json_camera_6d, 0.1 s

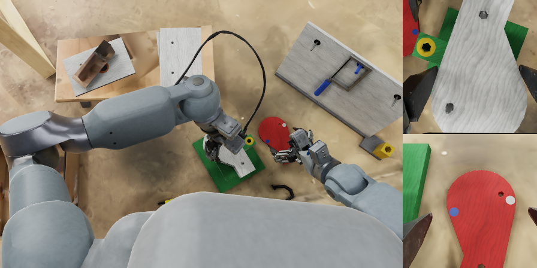R 257 10 1162, -37 -39 84, 82 -56 10, 101. L 80 46 1046, 29 42 86, -63 76 -16, 85. Camera 1190, 0 -20 -98
{"right": {"position": [0.257, 0.010, 1.162], "rotation": [-0.433, -0.731, -0.528, 0.822, -0.560, 0.102], "gripper": 0.101}, "left": {"position": [0.080, 0.046, 1.046], "rotation": [0.716, 0.497, -0.491, -0.634, 0.757, -0.157], "gripper": 0.085}}

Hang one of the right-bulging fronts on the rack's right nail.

{"right": {"position": [0.257, 0.010, 1.162], "rotation": [-0.433, -0.731, -0.527, 0.822, -0.561, 0.102], "gripper": 0.101}, "left": {"position": [0.080, 0.040, 1.022], "rotation": [0.711, 0.498, -0.496, -0.637, 0.756, -0.155], "gripper": 0.046}}
